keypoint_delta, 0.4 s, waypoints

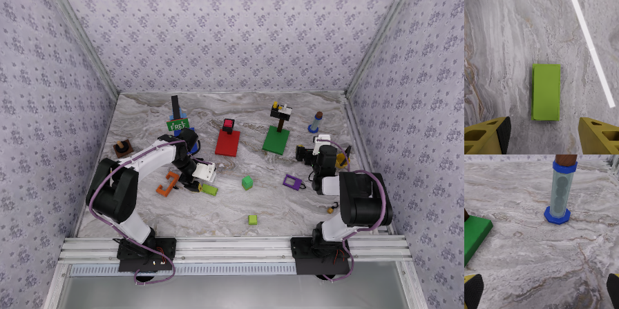R 328 886 549, 9 45 89, 100 -4 -8, 93. L -117 893 400, 42 90 -14, -33 1 -94, 51. Camera 957, -1 86 50, 100 1 0

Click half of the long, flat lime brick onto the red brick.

R500500500500500500500500500 L510515497500498491504499499
